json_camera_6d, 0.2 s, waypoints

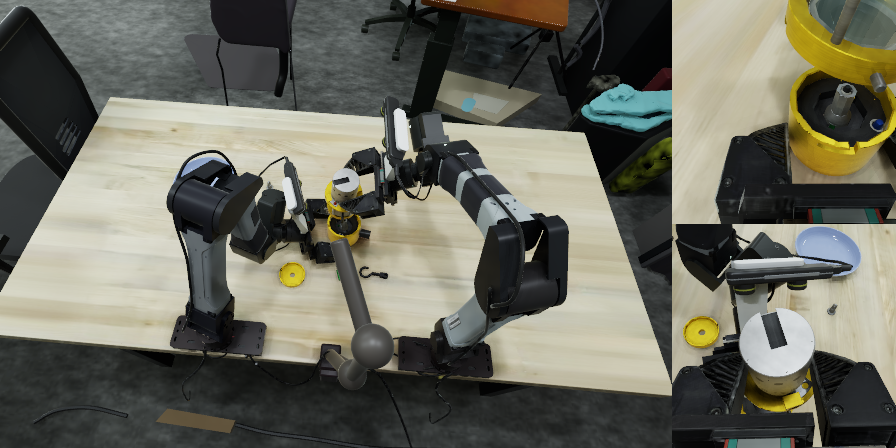R 16 -75 787, -89 17 42, -2 -94 35, 56. L 13 14 945, 90 -2 43, 24 84 -48, 84. Camera 846, 2 -50 -87
{"right": {"position": [0.016, -0.075, 0.787], "rotation": [-0.450, -0.303, -0.840, -0.019, -0.937, 0.348], "gripper": 0.056}, "left": {"position": [0.013, 0.014, 0.945], "rotation": [0.352, -0.537, -0.767, 0.245, 0.844, -0.478], "gripper": 0.084}}

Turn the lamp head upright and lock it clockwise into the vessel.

{"right": {"position": [0.022, -0.061, 0.801], "rotation": [-0.457, -0.366, -0.811, 0.012, -0.914, 0.406], "gripper": 0.015}, "left": {"position": [0.013, 0.014, 0.945], "rotation": [0.337, -0.540, -0.771, 0.252, 0.841, -0.479], "gripper": 0.076}}
